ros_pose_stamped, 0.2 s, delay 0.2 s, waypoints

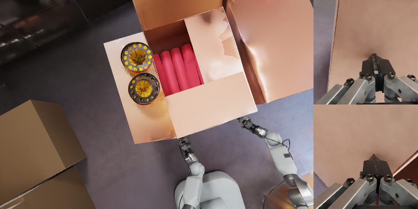R 603 -317 455, 72 47 -51, 65 -70 29, 0. L 571 122 424, 88 13 -45, 32 -87 37, 0. Camera 723 268 1794, 8 -2 -100, -24 -97 0
right_pose: {position: {x: 0.6030, y: -0.3173, z: 0.4547}, orientation: {x: -0.780, y: -0.382, z: -0.492, w: 0.058}}
right_gripper: {position: 0.0000}
left_pose: {position: {x: 0.5705, y: 0.1223, z: 0.4237}, orientation: {x: 0.817, y: 0.242, z: 0.519, w: 0.072}}
left_gripper: {position: 0.0000}

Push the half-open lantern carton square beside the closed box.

right_pose: {position: {x: 0.6239, y: -0.3249, z: 0.4785}, orientation: {x: -0.771, y: -0.372, z: -0.515, w: 0.046}}
left_pose: {position: {x: 0.5849, y: 0.1032, z: 0.4444}, orientation: {x: 0.808, y: 0.236, z: 0.532, w: 0.093}}
